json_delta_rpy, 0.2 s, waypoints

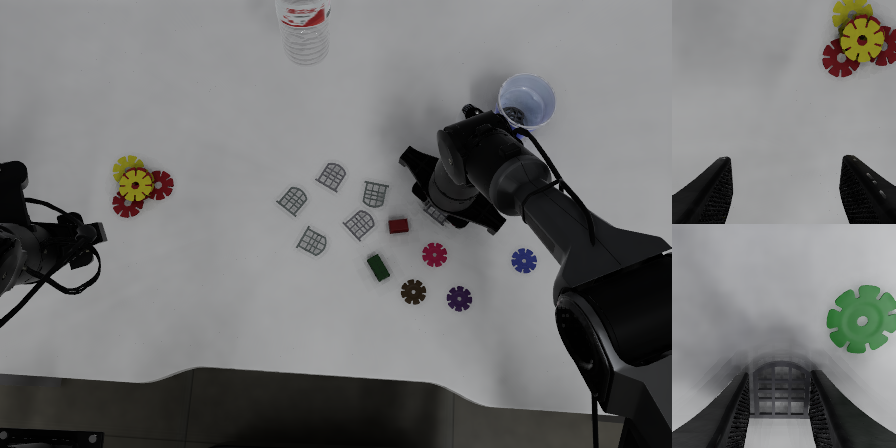R 355 -144 12, 0 0 -100, -59 -81 0, 30. L 240 295 143, 23 10 -97, 36 -93 -1, 57. Camera 104 -22 874, 24 2 -97, 7 -100 0

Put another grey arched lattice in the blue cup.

{"right": {"position": {"x": 11.4, "y": -6.2, "z": 49.9}, "rotation": {"roll": 0.3, "pitch": -1.1, "yaw": 3.5}, "grip": 0.18}, "left": {"position": {"x": -0.2, "y": 0.0, "z": 0.1}}}
